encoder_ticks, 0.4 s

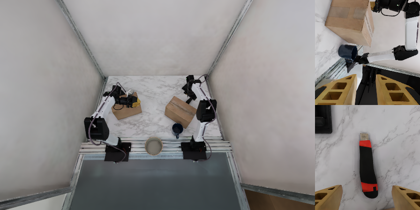R joints 5 114 97 -62 15 48, 425 -319 114, 20 -25 -95, -71 -70 3, 62. L joints -2 88 70 -59 74 -16, 278 128 246, 1 -96 -26, 6 -26 96, 22. Camera -157 1 984, 49 -1 -87, -1 -100 1
2105,3344,3150,1344,2224,2590,62,2027,3055,2839,1376,2886,1870,22

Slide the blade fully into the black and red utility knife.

2105,3347,3145,1363,2221,2591,62,2027,3055,2839,1376,2886,1870,22
